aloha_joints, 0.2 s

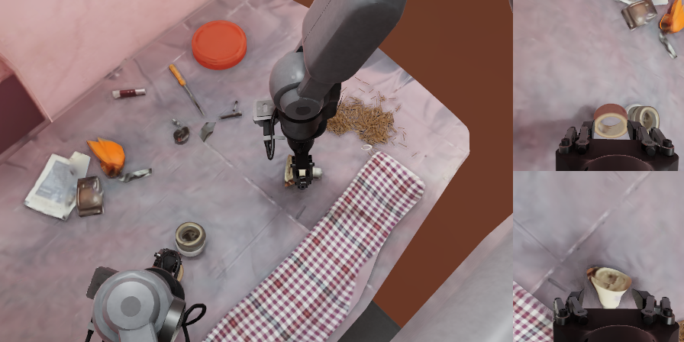R joints 39 74 -135 91 119 -25 0, 400 -221 20, -5 -6 -100, 75 -66 0, 72. L joints 60 -66 -8 -108 -104 35 -72, 406 111 74, 34 -23 -91, 41 -83 37, 48. Camera 116 171 968, 33 -31 -89, -69 -73 0
[1.051, -1.155, -0.146, -1.884, -1.810, 0.615, -1.251, 0.53, 0.678, 1.287, -2.356, 1.581, 2.077, -0.431, 0.007, 0.80]

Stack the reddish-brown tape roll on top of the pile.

[0.961, -1.190, -0.129, -1.823, -1.949, 0.519, -1.388, 0.03, 0.679, 1.287, -2.356, 1.581, 2.077, -0.430, 0.006, 0.81]
